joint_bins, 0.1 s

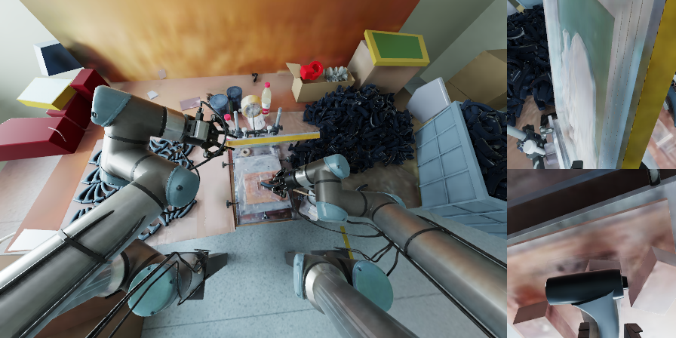R joints 84 -101 145 -138 -56 -82, 347 -60 113, 12 55 -83, -98 22 0, 29. L joints 64 -107 125 -146 -119 -100, 421 100 340, 25 -67 -69, -82 23 -52, 36. Camera 106 29 741, 46 -1 -89, -1 -100 0

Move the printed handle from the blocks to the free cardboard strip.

128 128 128 128 128 128 0 128 128 128 128 128 128 104
